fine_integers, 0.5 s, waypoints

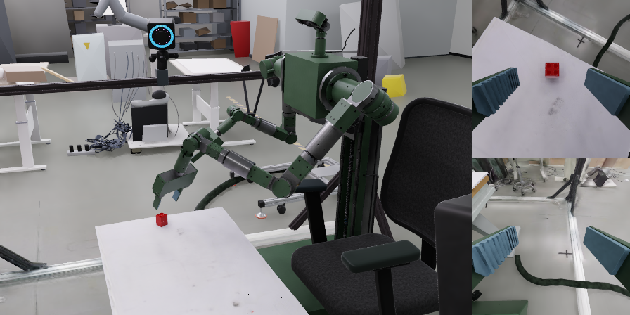R 403 -410 103, 80 -2 -60, 0 -100 3, 86. L 620 40 108, 24 -44 -87, -88 -47 0, 86. Camera 944 1678 878, -32 -88 -34, -94 34 0
40268,-41039,10320,27884,125,13899,8600,61990,3960,10833,24057,-14477,6416,8600

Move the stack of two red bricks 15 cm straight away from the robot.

done
